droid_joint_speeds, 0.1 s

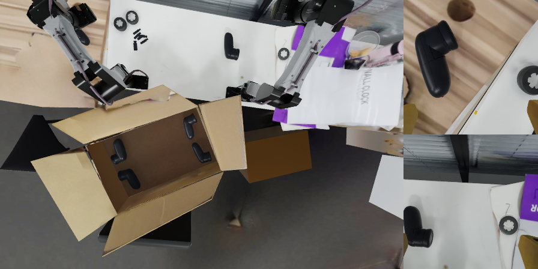R joints -13 77 97 -84 -6 -11, 274 -355 288, 45 1 -89, 0 -100 -1, 94. L joints 41 64 56 -58 4 6, 196 469 153, 34 23 -91, 56 -83 1, 94. Camera -115 -35 942, -13 -7 -99, 11 -99 6

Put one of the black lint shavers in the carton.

[0.00, 0.00, 0.00, 0.00, 0.00, 0.00, 0.00, 0.27, 0.00, -0.32, 0.34, -0.04, -0.04, 0.00]
